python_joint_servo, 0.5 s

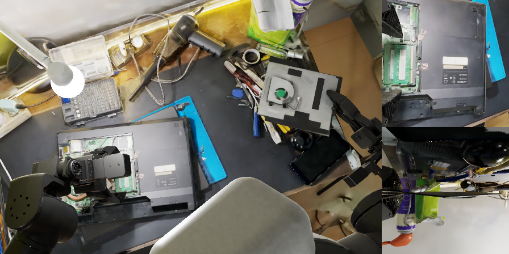R joints 22 -20 -37 -65 106 -53 -56, 296 -439 58, 96 29 -4, 3 2 100, 2. L joints -19 51 -47 -118 -17 31 -72, 316 129 64, -11 -39 -91, -96 29 -1, 77. Camera 159 16 1155, 18 -8 -98, -40 -91 0
right.servo_j([0.377, -0.342, -0.652, -1.129, 1.844, -0.917, -0.975])
right.gripper.move(0.002)
left.servo_j([-0.338, 0.882, -0.813, -2.058, -0.302, 0.544, -1.263])
left.gripper.move(0.077)

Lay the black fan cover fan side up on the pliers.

right.servo_j([0.348, -0.357, -0.625, -1.070, 1.874, -0.892, -1.014])
right.gripper.move(0.000)
left.servo_j([-0.331, 0.876, -0.822, -2.034, -0.305, 0.528, -1.245])
left.gripper.move(0.079)
